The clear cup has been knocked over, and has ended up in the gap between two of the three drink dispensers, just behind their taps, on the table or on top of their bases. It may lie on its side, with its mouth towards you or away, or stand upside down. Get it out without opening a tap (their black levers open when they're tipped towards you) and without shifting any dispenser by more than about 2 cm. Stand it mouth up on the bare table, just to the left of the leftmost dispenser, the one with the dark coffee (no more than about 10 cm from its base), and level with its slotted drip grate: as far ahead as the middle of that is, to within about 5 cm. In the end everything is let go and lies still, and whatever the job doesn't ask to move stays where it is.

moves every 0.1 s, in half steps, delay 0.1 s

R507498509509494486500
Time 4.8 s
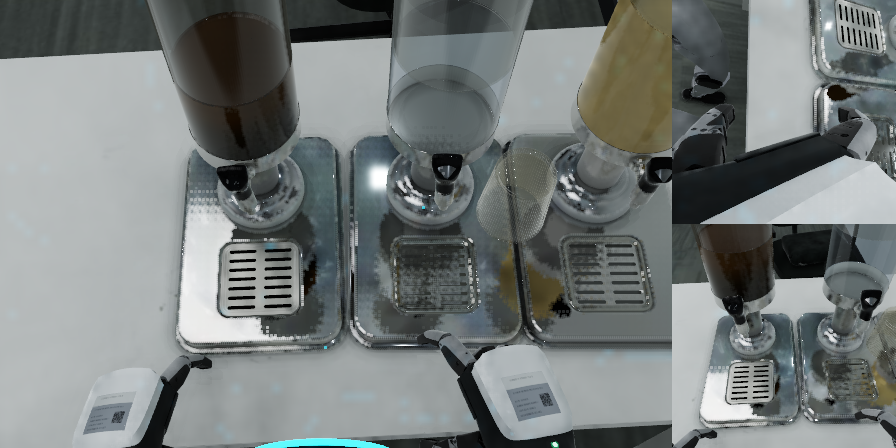C563 R520688292440577521495471596096e549651211 L459702288561577517487488598096e448650210

R515494518518490475500
R521494525524486464500
R523492525525486460500
R523492525526486458500
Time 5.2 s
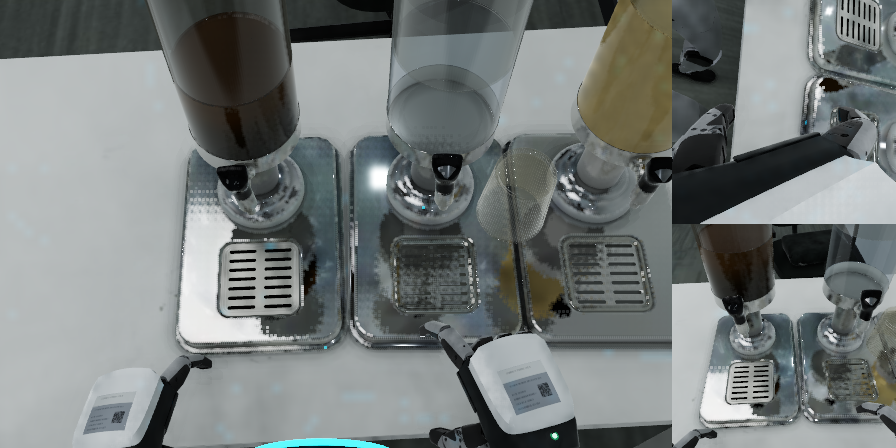C563 R522688295450583525485463592096e551652212 L459702288561577517487488598096e448650210

R523492525526486458500
R522490527525484460500
R522488527525484460500
R524488528527484461500
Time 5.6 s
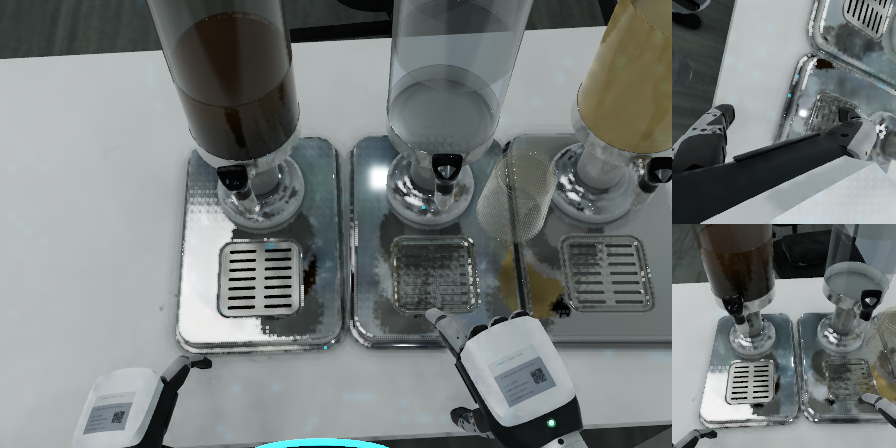C563 R526687300469589535465455582096e554653216 L459702288561577517487488598096e448650210

R526490529528486459500
R526490529528486459500
R528492529526488458500
R530492530525488460500
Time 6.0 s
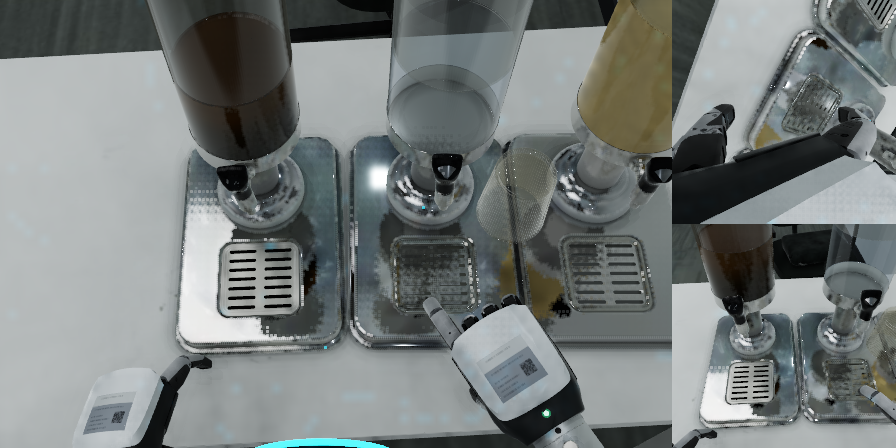C563 R529686304486587547446454571096e557654219 L459702288561577517487488598096e448650210

R531490531525488460500
R531490531528488459500
R531490532528488459500
R533490533528488459500
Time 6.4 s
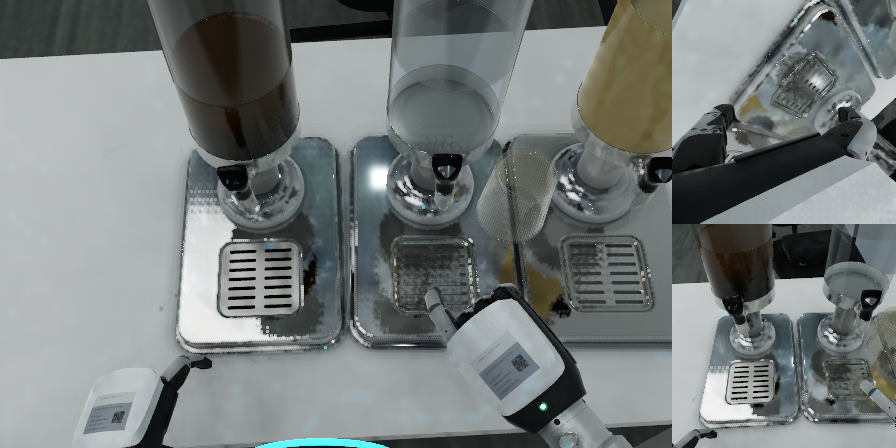C563 R533685309500581559430458558096e560654223 L459702288561577517487488598096e448650210

R531490532528488459500
R530490530527488461500e532480522
R529488532527488461500e538474524
R530486534527488461500
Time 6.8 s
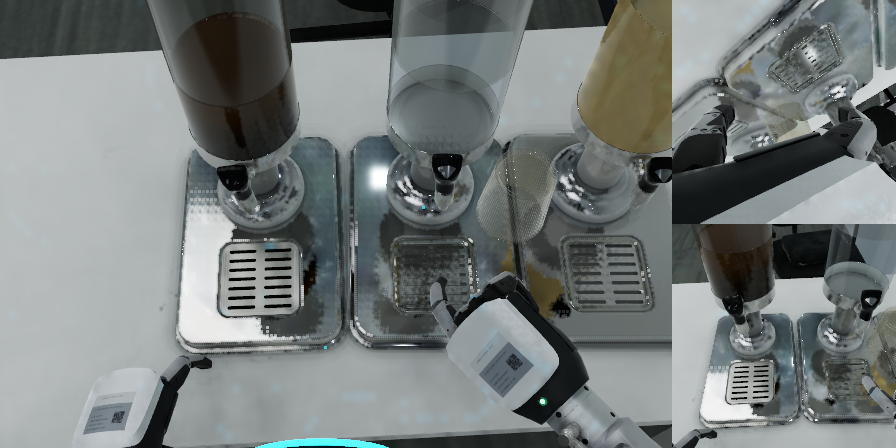C563 R537685313512570570416469545096e565652227 L459702288561577517487488598096e448650210

R529484538531490462500
R532486539530488460500
R532484541531488462500
R535486545531490462500
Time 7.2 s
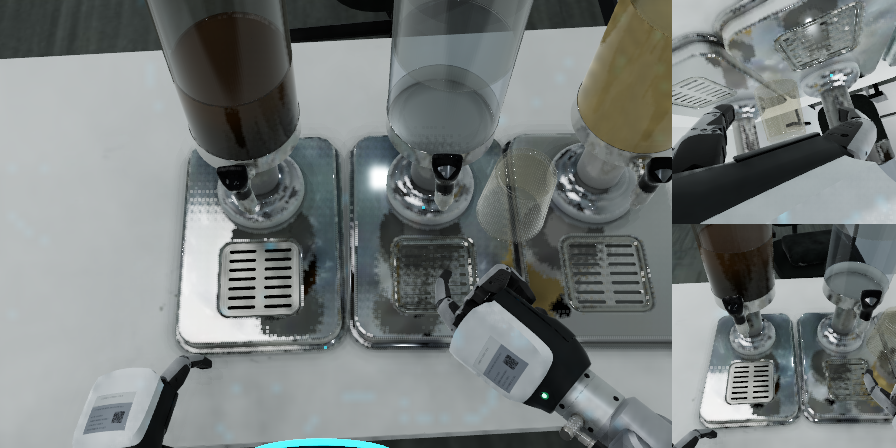C563 R541683319518555581407483532096e573643235 L459702288561577517487488598096e448650210

R536488547531490462500
R538492552529490462500
R542498556529492462500
R541506557520494469500
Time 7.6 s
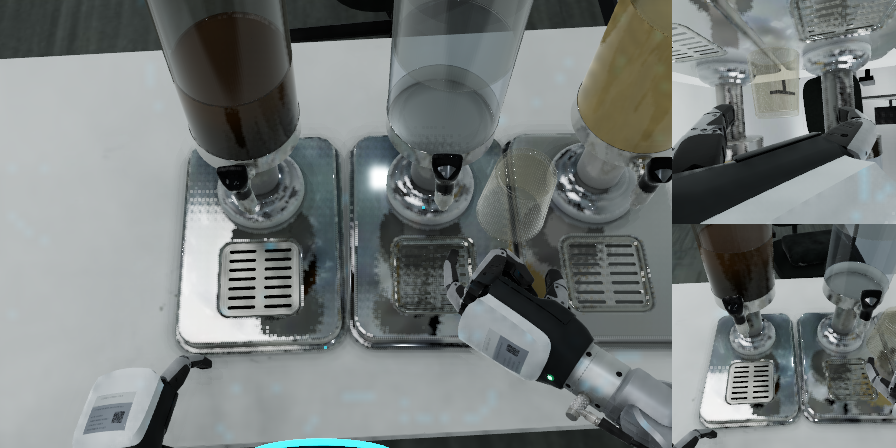C563 R545682328520536591402499521096e576638247 L459702288561577517487488598096e448650210

R539512550513498477500
R535508549510500484500
R530496547511502487500
R529490544510502491500
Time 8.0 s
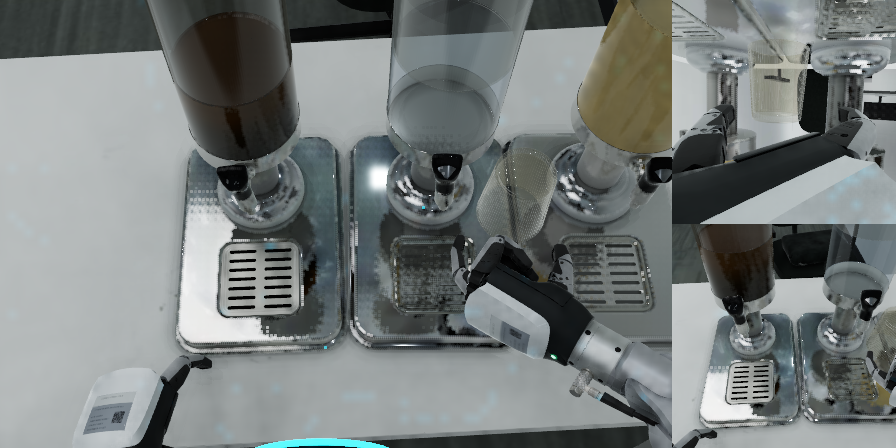C563 R548686335519531593402507518096e575640255 L459702288561577517487488598096e448650210

R526486539509504493500
R525484537508504496500e494494528
R526482535508506496500e496490528
R526484533507506498500
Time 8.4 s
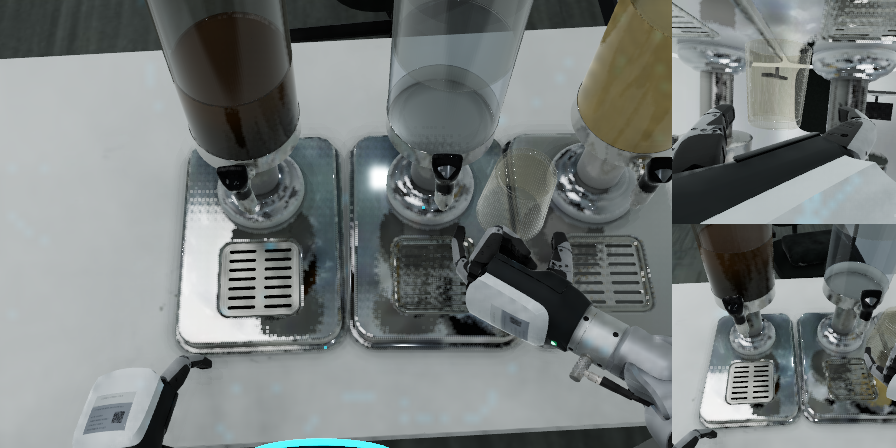C563 R548687339518530594402509516096e573641259 L459702288561577517487488598096e448650210

R527484531507508498500
R524480534509506499500
R521476529510506497500
R523474525508506496500e500490513
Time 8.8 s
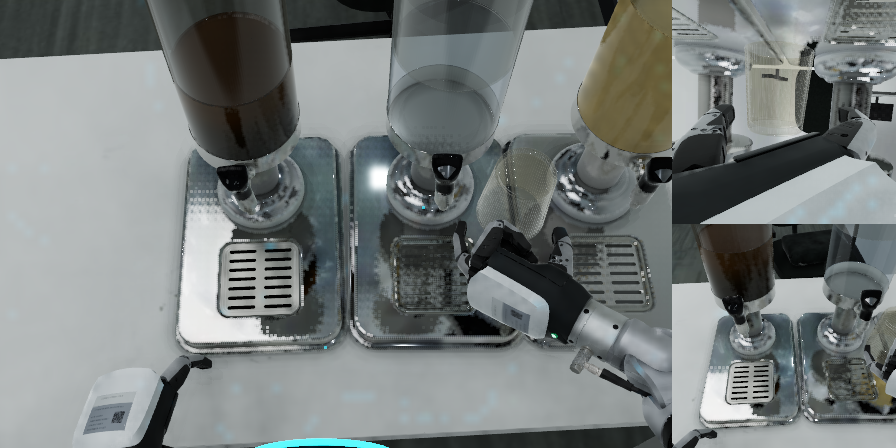C563 R549689340518531593402509516096e573642261 L459702288561577517487488598096e448650210

R522470523508506496500e502486511
R522472521510506497500
R518472519509506499500
R520468522511506500500
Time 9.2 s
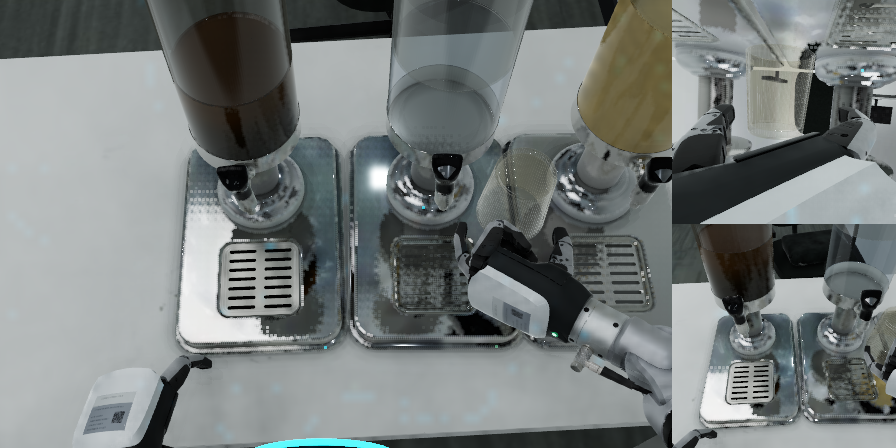C563 R550688341519530593402510517096e573641262 L459702288561577517487488598096e448650210

R515476518507506498500
R512482515506504500500
R506490506
R503496503
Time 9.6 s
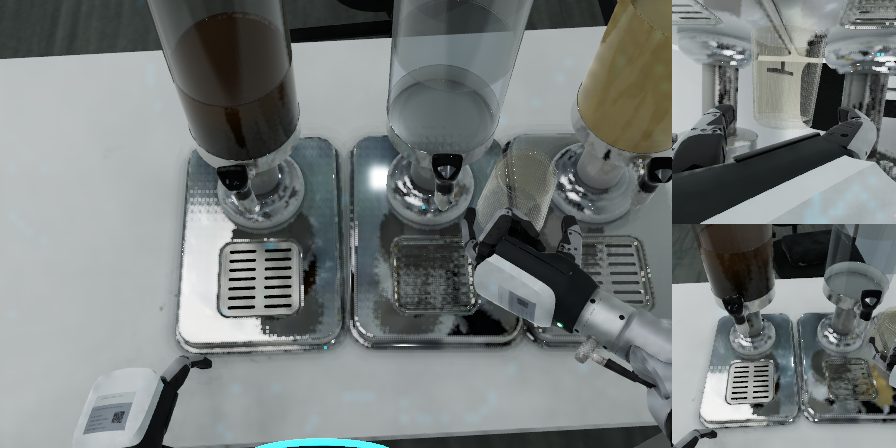C563 R551685343521527594402510519096e573641263 L459702288561577517487488598096e448650210

hold
hold
hold
R501504515
R504508529
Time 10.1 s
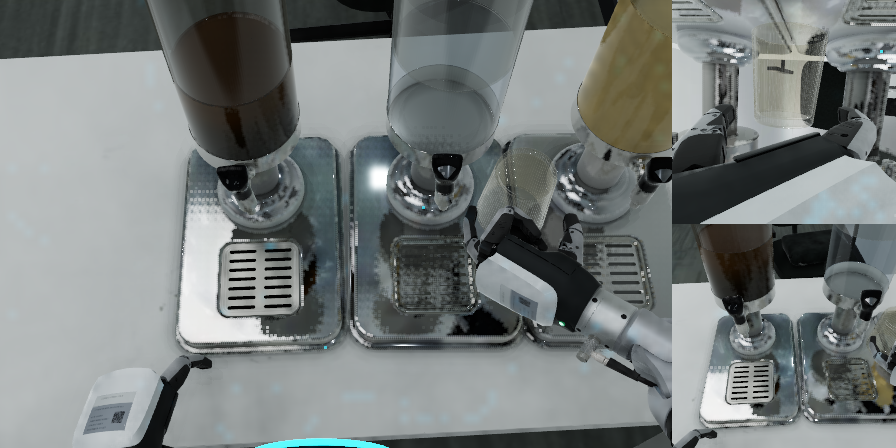C563 R551685343521527594402509519096e572641263 L459702288561577517487488598096e448650210

R508508524
R515512523
R511510521
R508510518e485502524
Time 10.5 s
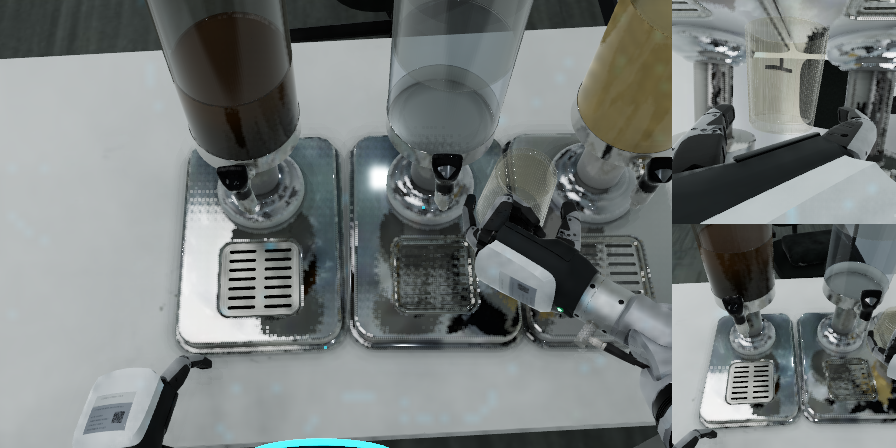C563 R551686348520526595402508518096e569644267 L459702288561577517487488598096e448650210

R512508515e488500521
R509512510
R510514508
R509510512
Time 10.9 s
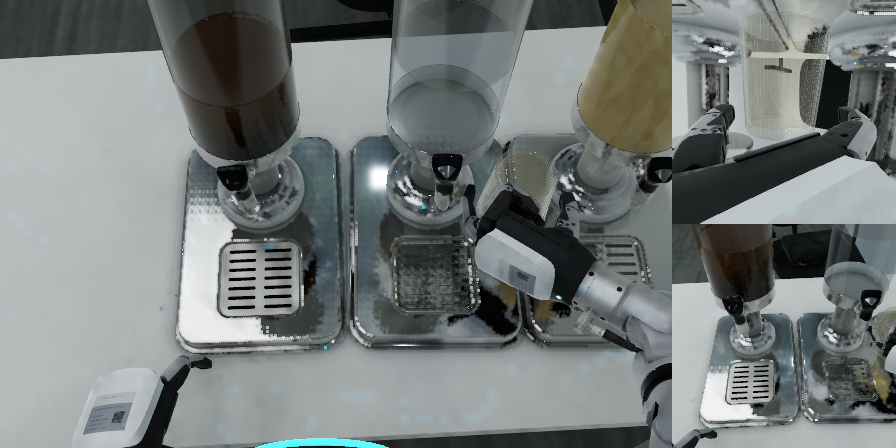C563 R552686351520526594402508519096e566645270 L459702288561577517487488598096e448650210

R508510513
R508508513
R510506512
R508504507
